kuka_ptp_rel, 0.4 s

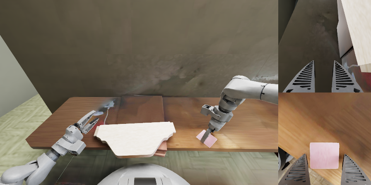R joints 21 -66 -91 -90 50 -69 30, 464 -416 23, 0 0 -100, 58 -81 0, 113. L joints 70 59 18 -82 48 -21 47, 513 299 153, 87 -48 7, 5 -5 -100, 58. Base. Camera 43 23 675, 81 0 -59, 0 -100 0

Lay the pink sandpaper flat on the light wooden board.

R: PTP_REL {A1 2.68, A2 0.76, A3 -5.02, A4 1.40, A5 3.49, A6 2.26, A7 -2.27}
R: GRIP(112.5)
L: GRIP(58.2)
